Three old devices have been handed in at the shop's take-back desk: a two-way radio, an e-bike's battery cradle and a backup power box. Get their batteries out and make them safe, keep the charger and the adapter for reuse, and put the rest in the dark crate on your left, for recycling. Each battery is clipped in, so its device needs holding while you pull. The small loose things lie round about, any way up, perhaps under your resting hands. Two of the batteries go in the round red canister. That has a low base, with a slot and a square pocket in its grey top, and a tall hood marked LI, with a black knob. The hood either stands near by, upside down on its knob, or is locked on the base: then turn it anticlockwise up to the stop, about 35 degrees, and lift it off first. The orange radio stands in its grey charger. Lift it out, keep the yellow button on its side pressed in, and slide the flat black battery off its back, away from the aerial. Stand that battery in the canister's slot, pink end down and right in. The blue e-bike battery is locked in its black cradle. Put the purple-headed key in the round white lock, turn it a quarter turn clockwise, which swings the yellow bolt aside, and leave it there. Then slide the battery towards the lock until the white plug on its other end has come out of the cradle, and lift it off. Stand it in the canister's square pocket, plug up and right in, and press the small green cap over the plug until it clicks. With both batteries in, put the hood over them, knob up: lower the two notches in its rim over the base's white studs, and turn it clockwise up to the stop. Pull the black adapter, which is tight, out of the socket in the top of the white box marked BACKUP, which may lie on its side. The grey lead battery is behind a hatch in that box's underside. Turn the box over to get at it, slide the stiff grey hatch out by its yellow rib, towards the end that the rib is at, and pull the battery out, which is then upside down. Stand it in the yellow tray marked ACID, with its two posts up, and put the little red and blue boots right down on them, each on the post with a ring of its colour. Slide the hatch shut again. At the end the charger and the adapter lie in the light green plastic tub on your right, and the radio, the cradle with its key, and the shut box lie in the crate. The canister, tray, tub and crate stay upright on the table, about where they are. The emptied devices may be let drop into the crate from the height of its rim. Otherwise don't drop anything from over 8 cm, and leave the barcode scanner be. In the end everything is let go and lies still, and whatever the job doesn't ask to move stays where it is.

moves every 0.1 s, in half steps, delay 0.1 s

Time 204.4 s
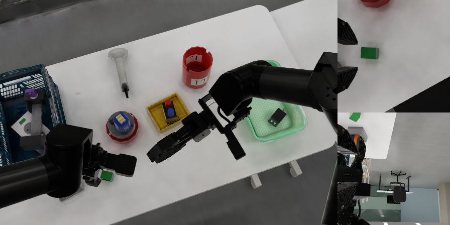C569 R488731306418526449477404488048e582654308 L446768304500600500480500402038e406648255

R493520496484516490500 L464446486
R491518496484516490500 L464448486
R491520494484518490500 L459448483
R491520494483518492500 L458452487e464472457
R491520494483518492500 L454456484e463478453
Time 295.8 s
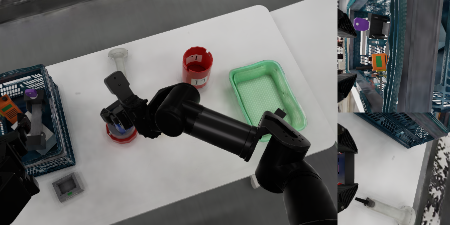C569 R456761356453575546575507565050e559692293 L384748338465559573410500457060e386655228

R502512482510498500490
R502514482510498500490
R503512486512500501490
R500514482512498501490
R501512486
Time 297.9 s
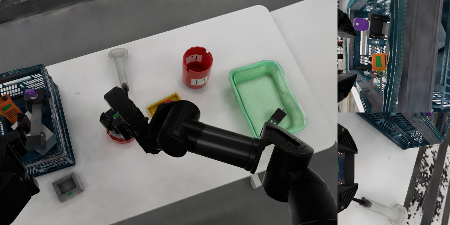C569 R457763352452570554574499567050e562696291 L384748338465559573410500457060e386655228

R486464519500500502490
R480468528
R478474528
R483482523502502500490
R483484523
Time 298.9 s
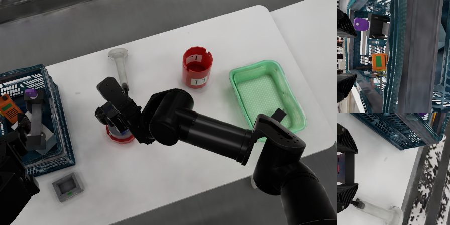C569 R453760356453572552574500567050e557693293 L384748338465559573410500457060e386655228

R492484510
R492482510
R492482510
R492482510
R494488507
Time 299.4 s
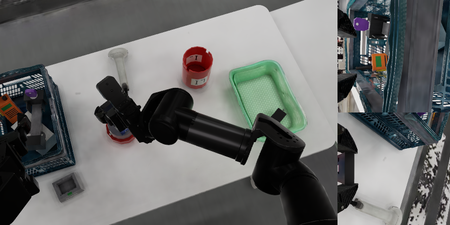C569 R452759357453571552574500567050e556692293 L384748338465559573410500457060e386655228

R497492505
R497496503
R498496502
hold
hold
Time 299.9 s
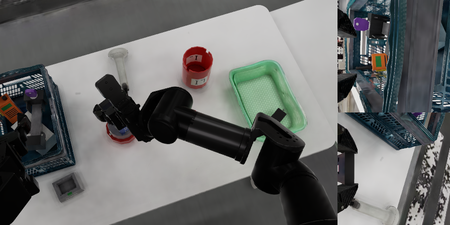C569 R452758358452570553574500567050e557692294 L384748338465559573410500457060e386655228

hold
R516502485488500499490
R530504474476502499490
R527500487482502498490
R513506497492502500490
R507516495
R507522495
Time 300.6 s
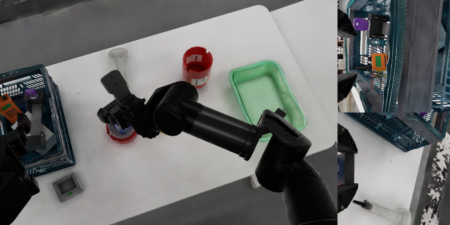C569 R455759354452576544575509566050e559691294 L384748338465559573410500457060e386655228

R507524497
R506518501
R504512501
R503508503
R501506504
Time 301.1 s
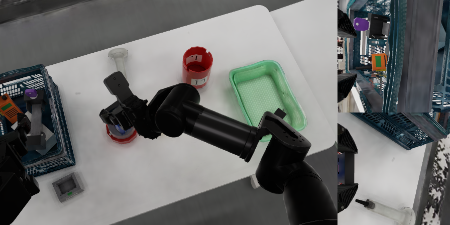C569 R456762355453576544575509566050e559692294 L384748338465559573410500457060e386655228

R500506498506500499490
R500506492514498501490
R501512484510498500490
R508516483510500500490
R505512487514500501490
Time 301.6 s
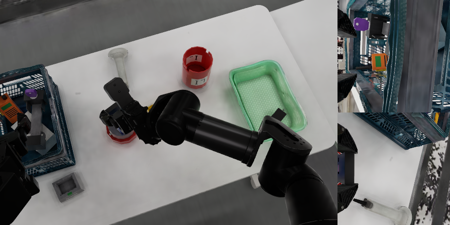C569 R456762355452571551575503566050e561694292 L384748338465559573410500457060e386655228

R504518480510498500490
R503514484
R504512489
R506512493
R506512493
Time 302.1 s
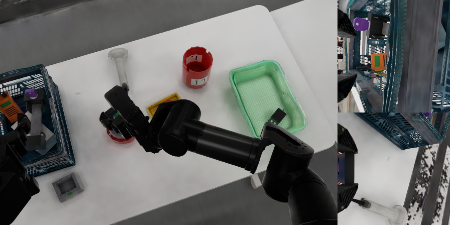C569 R456762353451568554574501567050e562696290 L384748338465559573410500457060e386655228

R506512493
R506512493
R506512493
R506512493
R506510493
R505510495
R505510495
R505510495
R503510495
R503510495
R505510495
R505510495
R503510495
R503510495
R505496495
R505482495
R497474505
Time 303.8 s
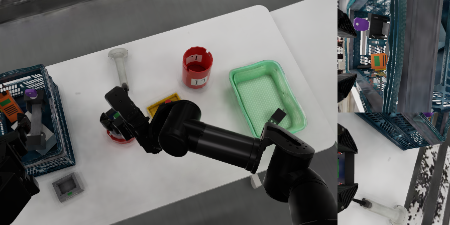C569 R457763351452570553574500567050e562696290 L384748338465559573410500457060e386655228

R483464521
R478466528502502500490
R478472528
R480478526
R480480524
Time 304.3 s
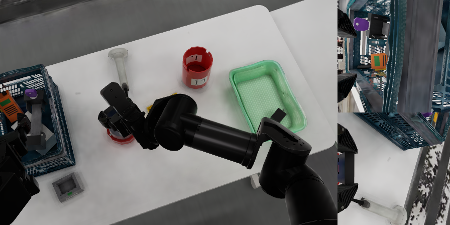C569 R455761354453571552574500567050e560694292 L384748338465559573410500457060e386655228

R481478522502500502490
R481480522
R483480521
R486480515
R490480510
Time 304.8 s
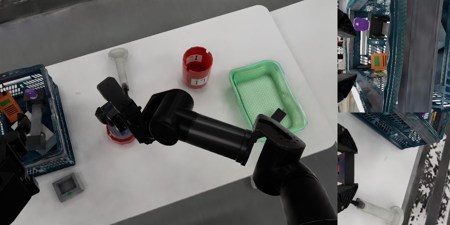C569 R453760357453572552574500567050e557693293 L384748338465559573410500457060e386655228

R490482510
R490482510
R492484507
R497490505
R497494503
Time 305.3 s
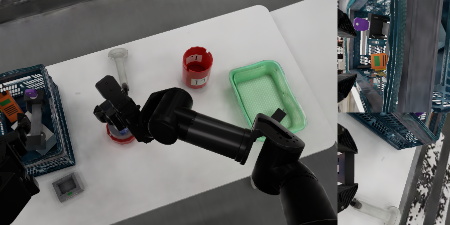C569 R452758357452571552574500567050e556692293 L384748338465559573410500457060e386655228

R499496504
hold
hold
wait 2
R516506485484500497490
R529510471471500494490
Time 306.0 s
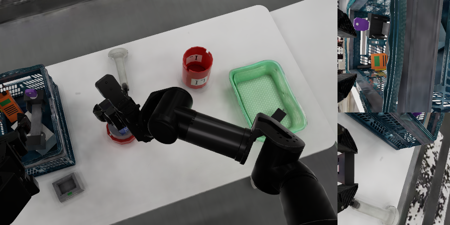C569 R452759355453573549574503567050e556692294 L384748338465559573410500457060e386655228

R525502489480502496490
R516508501492502498490
R512520492492500498490
R510524494494500499490
R505520497
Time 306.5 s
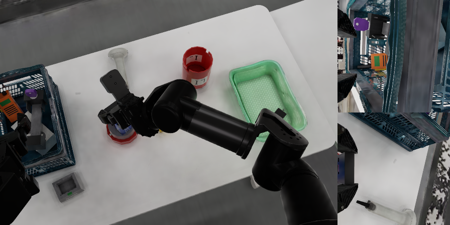C569 R456761354455579541575508566050e557691295 L384748338465559573410500457060e386655228

R502514498
R500510498
R502508502
R503508505
R505510497506500499490
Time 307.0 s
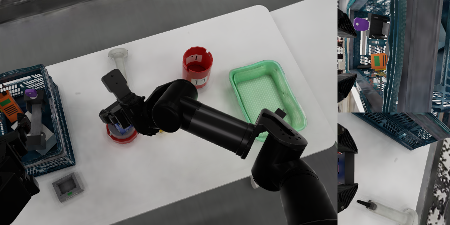C569 R456762355454579541575509566050e557691294 L384748338465559573410500457060e386655228

R506514491515500499490
R506516483511498498490
R504516480510498500490
R505520478512498501490
R507522477510498500490
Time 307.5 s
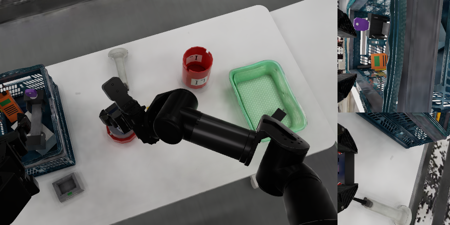C569 R456762355453572551575501566050e559694292 L384748338465559573410500457060e386655228

R506520481
R506520483
R505520485
R505520485
R507520485
R507520485
R505520485
R505520485
R505518485
R505518485
R505518485
R505518485
R505518485
R505504485
R505488485
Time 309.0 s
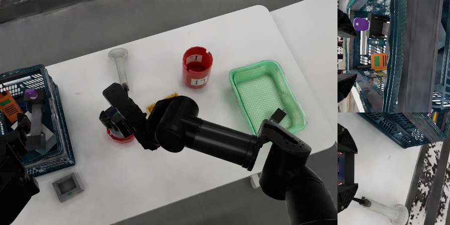C569 R456762353453571553575500567050e560695291 L384748338465559573410500457060e386655228

R501478496
R491470514
R484472525
R483484521503500503490
R486492517
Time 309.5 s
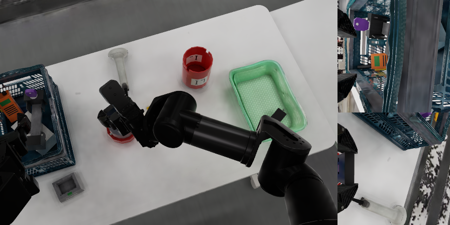C569 R454759354453572552574500567050e559693293 L384748338465559573410500457060e386655228

R489494514
R486490515
R486492515
R487492514
R494494509
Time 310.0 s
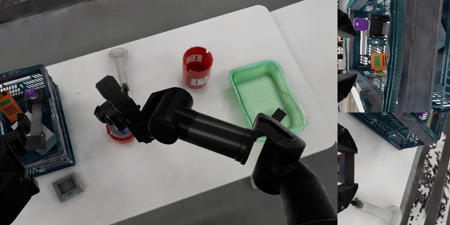C569 R452759357453571552574500567050e556692293 L384748338465559573410500457060e386655228

R497494505
R497494503
R497494503
R497494503
R498496502
hold
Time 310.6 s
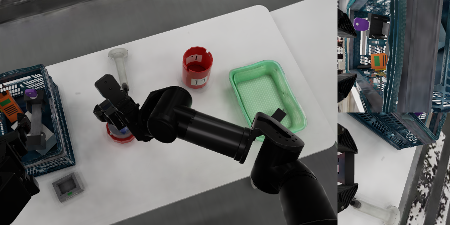C569 R452758358453571552574500567050e556692294 L384748338465559573410500457060e386655228

hold
R513502486486496499490
R526508473472494496490
R526502491482498496490
R514506501492500498490
R511520494492498498490
R511520498
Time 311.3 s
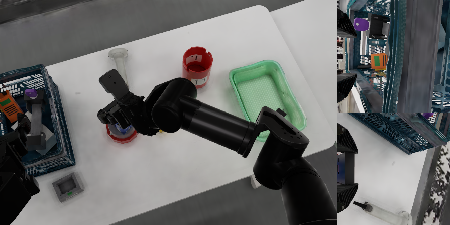C569 R455760354453579540572508569050e557690296 L384748338465559573410500457060e386655228

R506516501
R504512501
R500512498
R502510500
R502508502
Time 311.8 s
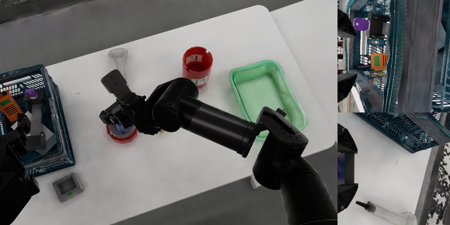C569 R456763354453579539572508569050e557690296 L384748338465559573410500457060e386655228

R503506505
R501504506
R502508500508500502490
R501508494516500503490
R504510489512500501490
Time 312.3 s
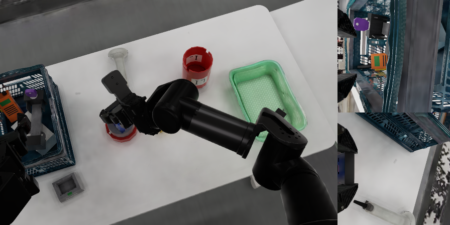C569 R455763355452576544572505570050e557691295 L384748338465559573410500457060e386655228

R505514485510500500490
R505514487514500501490
R505516485510500500490
R504510489
R503506495
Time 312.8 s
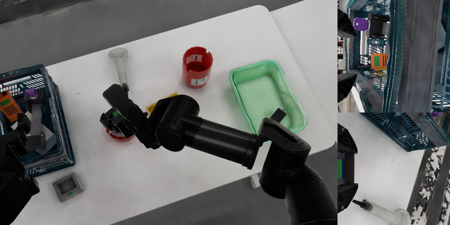C569 R456765353451571550572500570050e560694292 L384748338465559573410500457060e386655228

R503508495
R503508495
R503508495
R503506495
R503506495
R503504497
R502504498
hold
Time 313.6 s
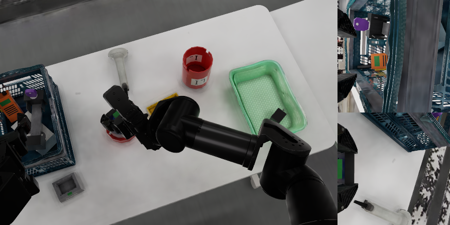C569 R456765353451571550572500570050e561695291 L384748338465559573410500457060e386655228

hold
R502510500
R502516500
R502518500
R498512500
R498510500
R500512500
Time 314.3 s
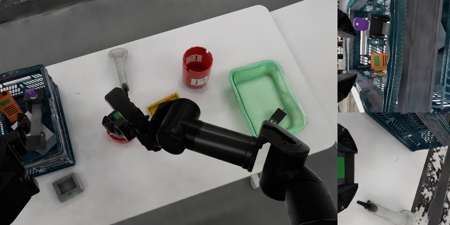C569 R456769352451572550571500570050e560695291 L384748338465559573410500457060e386655228

R500512498
R500508500
R500506500
R500506498
R500506498
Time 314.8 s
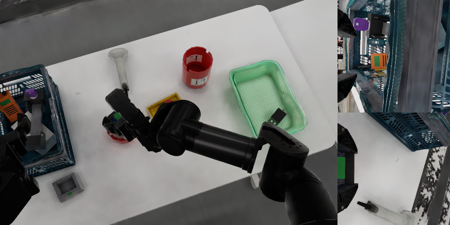C569 R456770353451571550572500570050e560696290 L384748338465559573410500457060e385654227

R500506498
R500506498
R502506498
R502506498
R500506498
R500506498
R500506498
R500506498
R502506498
R502506498
R500506498500500500515 L513488476496500499540
R500506498500500500515 L529476451495500497540
R502506498500500500513 L539470443495500497531
R499496506502500500506 L528482465497500497514
R504484499 L528482465495502497500
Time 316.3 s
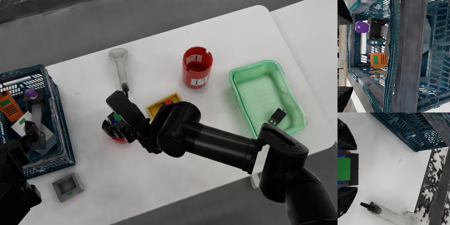C569 R457771352451572550571500570063e561696290 L390743329466562570410500456101e383651221

R512474490 L529478449493500496500
R516470483 L539474441495500497500
R511482488 L528484465
R509482488 L530490464495500497500
R515476487 L533488450493498496500
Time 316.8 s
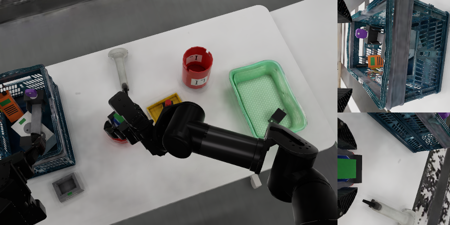C569 R460767349451572550571499570063e566696290 L396739317466566567411499455101e380649213

R518470483 L546486440491500494500e491504455
R510480490 L528492463495502497500e495506468
R501492496 L531502468495500495500
L539512453491498494500
L550518441489498494500
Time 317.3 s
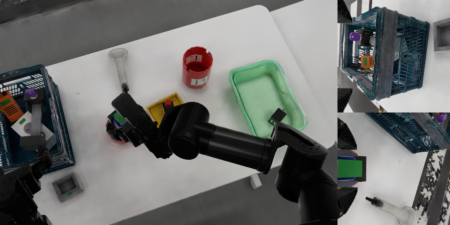C569 R462763347451571550571499570063e569695290 L404738306468572562411500454101e379649208

L531512462493500496500
L531526470493500496500
L534540464489498494500
L547554455487500493500
L526532473493500496500
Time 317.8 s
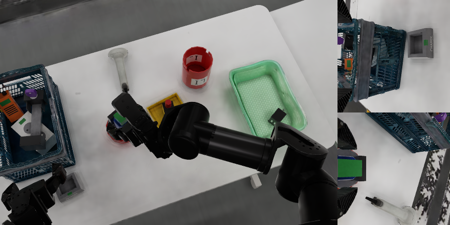C569 R462763347451571550571499570063e569695290 L413745296471578556412500453101e380652209

L522542482493500496500
L523558487491498496500
L528574484489498496500e512540529
L515546489495500497500e508530510
L511546498495498497500
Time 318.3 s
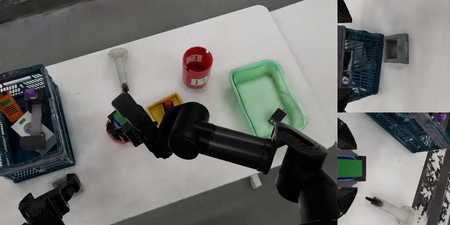C569 R462763347451571550571499570063e569695290 L419757293473582550412500453101e382657215

L514558503495498497500
L516568503493500496500
L506548499
L503536503
L507536504498498498500
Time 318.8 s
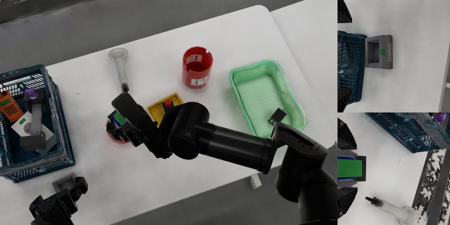C569 R462763347451571550571499570063e569695290 L421769293474585547412500452101e385663220

L508536502497498497500
L503528503
L503522503498500500500
L503518503
L505516503
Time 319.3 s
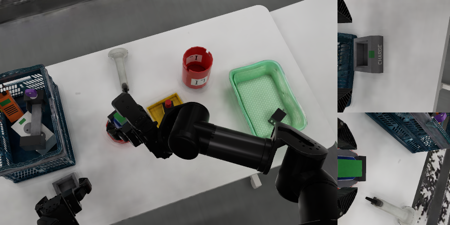C569 R462763347451571550571499570063e569695290 L422776294475586545412500452101e387667223

L506516501498500500500
L504516501
L503514503498500498500e505514497
L504510501e501512494
L500504502
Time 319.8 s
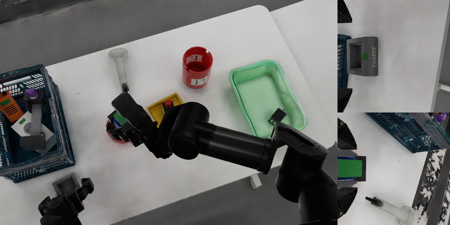C569 R462763347451571550571499570063e569695290 L423780294476587544412500452101e388669225

hold
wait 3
L496518507
L491532512
L489534512
L492524509
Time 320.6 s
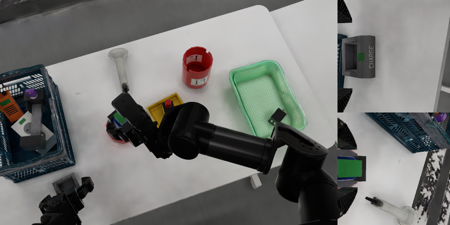C569 R462763347451571550571499570063e569695290 L422784296476587544412500452101e389671226

L494520507
L496518507
L496516507
L498514508
L497514505
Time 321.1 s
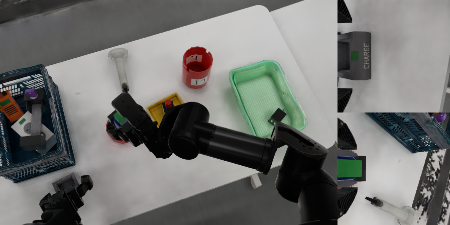C569 R462763347451571550571499570063e569695290 L420788298476587544412500452101e391673227

L497514505
L497512503
L500506502500500500460
L502502500500500500460
L502500500500500500460
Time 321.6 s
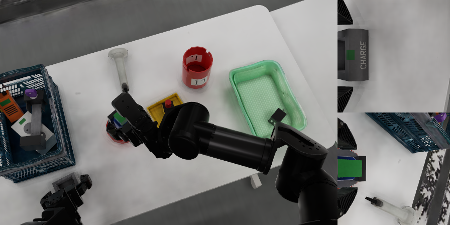C569 R462763347451571550571499570063e569695290 L420790299476587544412500452081e392674228

L502500500500500500460
L502500500500500500460
L502500500500500500460
L500500500500500500460
hold
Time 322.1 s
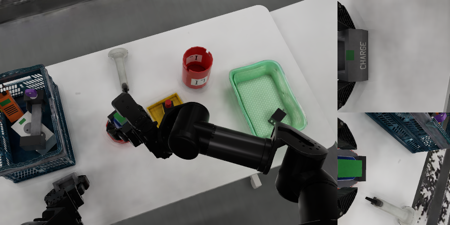C569 R462763347451571550571499570063e569695290 L420790299476587544412500452078e392673228

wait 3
L500470500
L500440500
L501450504
L510448502498498498490
L511438494495494497490
L512438503499496496490
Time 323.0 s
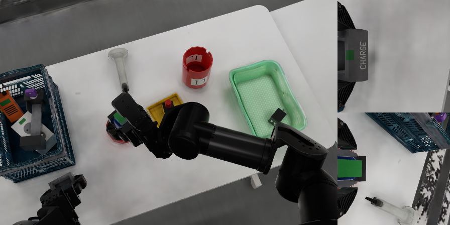C569 R462763347451571550571499570063e570695290 L420778297475588541414499449078e388667225

R499462487516498499523 L522426494496492491490
R497424475531494499523 L529408480489484485490
R492408461537490500518 L539388488489484483490
R494410462539490500507 L537388488491484484490e484472472
R492418459537492500500 L537390490489482483490e487476477
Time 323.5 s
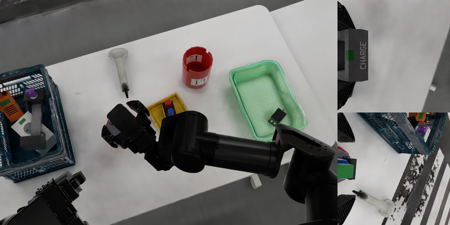C569 R461745342449557565568481570086e574695289 L427756292481594529422503438078e384658221

R494422460537492498500 L539392490488480481490
R494430460537492498500 L539392500488480481490
R494434462539492498500e508506491 L534396503488478481490
R494442462539490498500e506508491 L532406511488478481490
R494450460537492498500 L532412515488478481490
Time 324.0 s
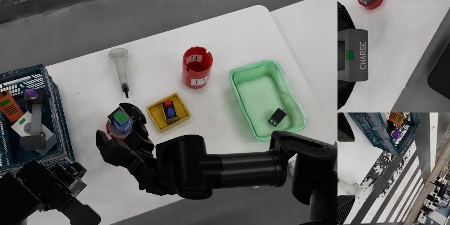C569 R460726333445532578564456563086e577695288 L436732288494599510437504423078e382652220

R498458461535492497500 L526422522485476483490
R494460462537492498500 L523428525485474483490e509492526
R495464464540492496500 L522438529486474481490e510496529
R494470462538492496500 L524444530486476481490
R492474461537492498500 L519456535486476481490
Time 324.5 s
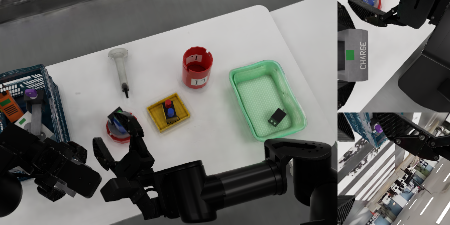C569 R459716324441505581560435547086e576696288 L443716292511599495456500410078e385649227

R492478461537492498500 L518462541486474481490
R493490464538492496500 L514474548484474480490
R495494464540492496500 L515484552482476480490
R495502466535492497500e493510492 L509494553483476482490
R496506472529494496500e494512489 L506500550487478485490e523496536
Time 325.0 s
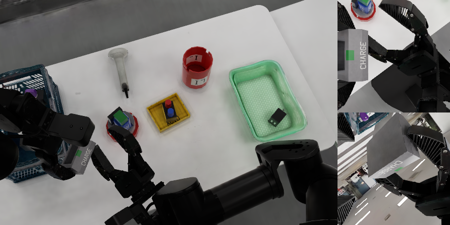C569 R457711315436478574557422526086e574696288 L448711303530594485475492403078e390650236

R497512477523496497500 L504502540488482487490e518492529
R498510483519496498500 L501502533491488492490
R499508487515496497500 L502504527493490492490
R498502491513498499500 L504504521495492493490
R498502491510498500500e501510488 L502502519497494495490
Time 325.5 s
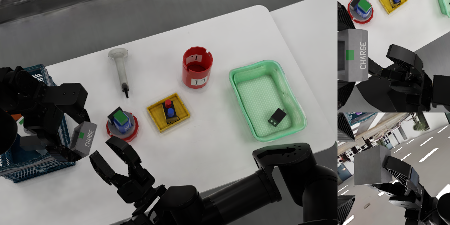C569 R457712311434468568555418515086e572698287 L449712311540590481486486402078e394650243

R500502492510498500500e503512486 L502500517497496495490
R501508494509500498500 L503500515495496495490
R501506496509500498500 L503500515495494495490e508490512
R499504494506498499500 L503500513497496495490e506486510
R499504496 L496500509
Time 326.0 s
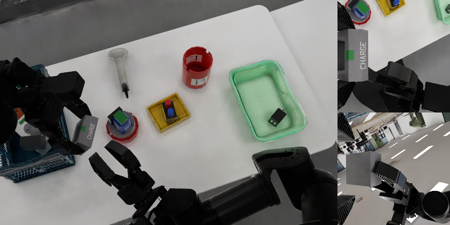C569 R457713309433463565555417510086e572699286 L450712314545587480489483402078e396650245

hold
hold
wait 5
R488492516
R478484526
R477480532498502500500
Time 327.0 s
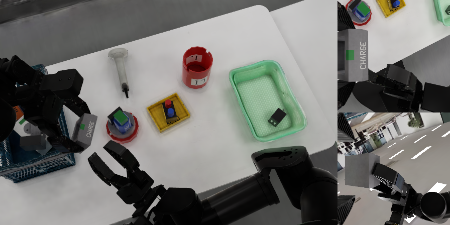C569 R454712311433463564555417509086e571698286 L450712315545587480489483402078e396649246

R485486523
R486490517
R486492515
R489492514
R489494512
